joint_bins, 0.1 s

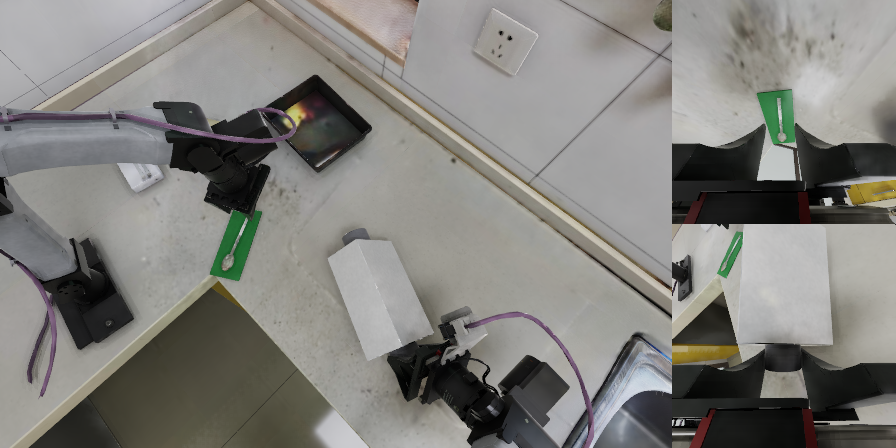R joints 3 123 92 -53 -58 -55, 398 -162 68, 1 85 -53, 88 -26 -39, 52. L joints -10 102 73 -53 -7 -43, 321 246 64, 15 9 -98, 54 -84 1, 46. Camera 284 -114 725, 24 30 -92, 79 -61 0

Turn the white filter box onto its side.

128 131 129 123 123 134 118 128 128 128 128 128 128 132
